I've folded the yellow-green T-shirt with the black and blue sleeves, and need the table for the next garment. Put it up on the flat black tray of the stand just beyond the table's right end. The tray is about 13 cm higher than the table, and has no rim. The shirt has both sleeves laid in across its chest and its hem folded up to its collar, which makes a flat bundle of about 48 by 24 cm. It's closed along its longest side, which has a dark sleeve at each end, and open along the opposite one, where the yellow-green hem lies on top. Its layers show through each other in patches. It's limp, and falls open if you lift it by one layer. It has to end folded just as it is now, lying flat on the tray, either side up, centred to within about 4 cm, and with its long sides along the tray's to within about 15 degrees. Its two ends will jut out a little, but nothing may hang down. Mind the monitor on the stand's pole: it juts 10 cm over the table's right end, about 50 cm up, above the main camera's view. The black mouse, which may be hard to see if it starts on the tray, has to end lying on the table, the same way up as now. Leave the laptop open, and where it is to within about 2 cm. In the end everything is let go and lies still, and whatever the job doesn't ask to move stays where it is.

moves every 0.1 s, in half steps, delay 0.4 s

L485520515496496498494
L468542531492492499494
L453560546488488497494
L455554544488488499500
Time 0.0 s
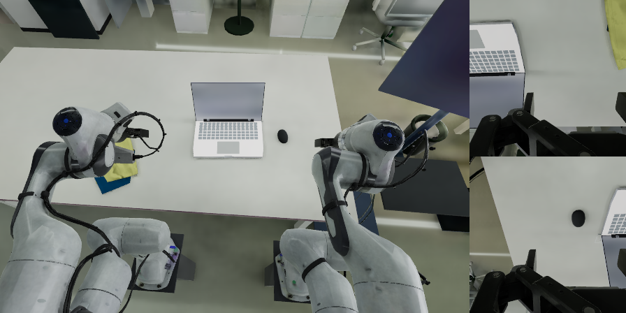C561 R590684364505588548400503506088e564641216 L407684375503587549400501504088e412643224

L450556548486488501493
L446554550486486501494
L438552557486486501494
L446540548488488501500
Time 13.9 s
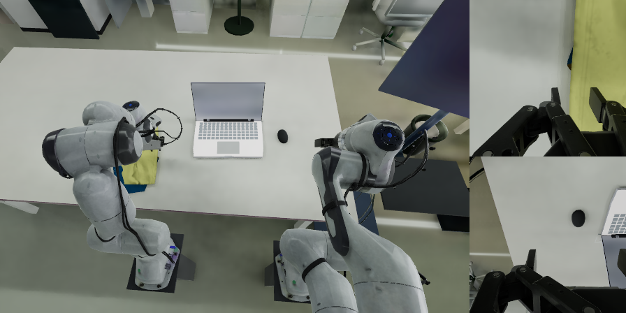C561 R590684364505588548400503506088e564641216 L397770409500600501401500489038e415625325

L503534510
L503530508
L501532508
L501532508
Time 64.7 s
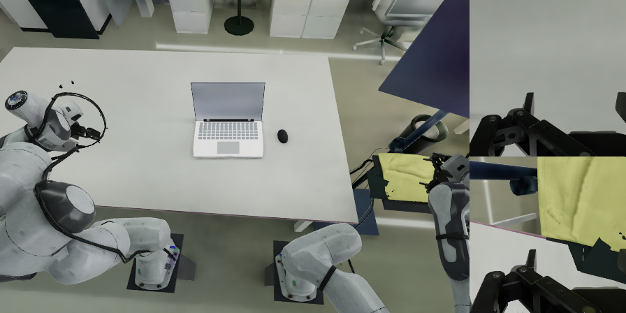C561 R684708350505581558493558419088e614666214 L347711388501597525400500507088e406617272

hold
hold
hold
hold
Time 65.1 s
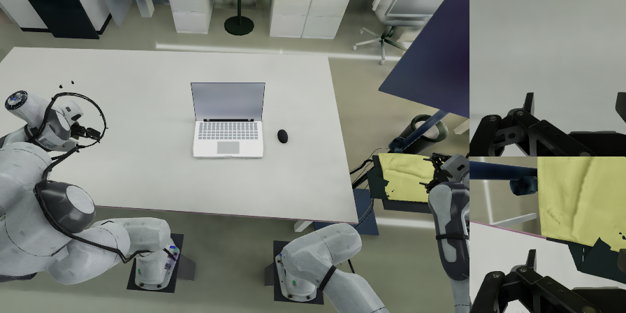C561 R684708350505581558493558419088e614666214 L347711388501597525400500507088e406617272

done
